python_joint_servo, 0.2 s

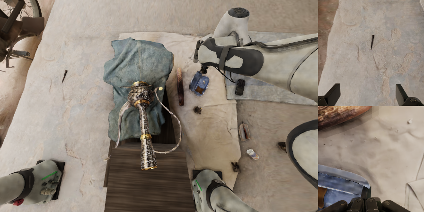R joints -9 42 13 -92 -13 130 -68, 676 -448 47, -4 -1 -100, 98 -21 -4, 2. L joints 4 -63 5 -162 1 126 7, 353 525 390, 47 0 -88, 1 -100 1, 88. Camera 298 -197 685, 20 3 -98, 5 -100 -2
right.servo_j([-0.152, 0.741, 0.222, -1.611, -0.226, 2.276, -1.188])
right.gripper.move(0.002)
left.servo_j([0.077, -1.107, 0.085, -2.825, 0.017, 2.197, 0.116])
left.gripper.move(0.088)

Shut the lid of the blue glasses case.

right.servo_j([-0.355, 0.672, 0.377, -1.787, -0.063, 2.441, -1.467])
right.gripper.move(0.000)
